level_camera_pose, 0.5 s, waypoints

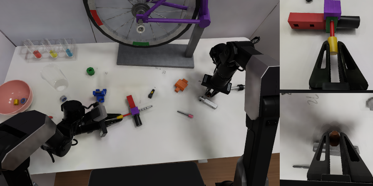R 296 678 309, -5 99 -14, 91 -1 -42, 15. L -84 661 198, 87 38 32, 34 0 -94, 14. Camera 696, 0 91 42, 100 0 0
R574669327495599486591499458015 L479665300587538532534500406014

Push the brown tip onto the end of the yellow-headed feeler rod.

R553662324491599490573500432000 L479665300587538532534500406000
